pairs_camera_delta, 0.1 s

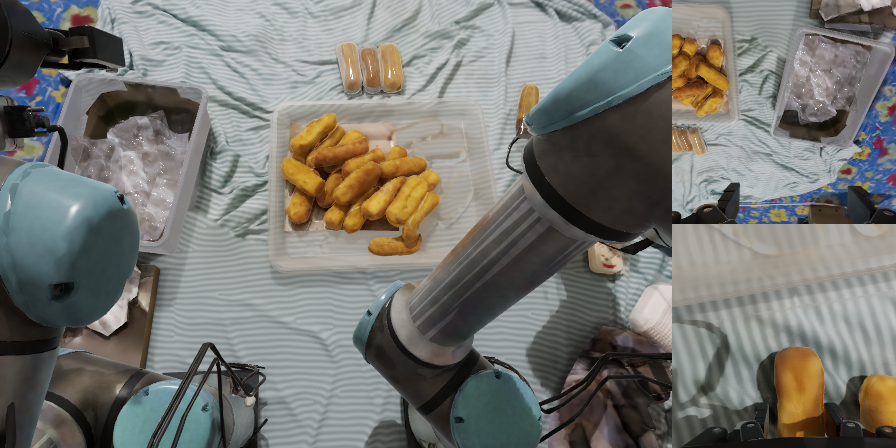R 431 -73 979, -4 34 94, 13 -93 34, 48. L -281 -169 499, -6 -18 98, -100 5 -5, 88. Camera 908, 2 -34 -94

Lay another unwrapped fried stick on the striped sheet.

R: position x=+0 y=-10 z=-25 rotation rx=+0.1 ry=+0.1 rz=+0.0 grip=+1
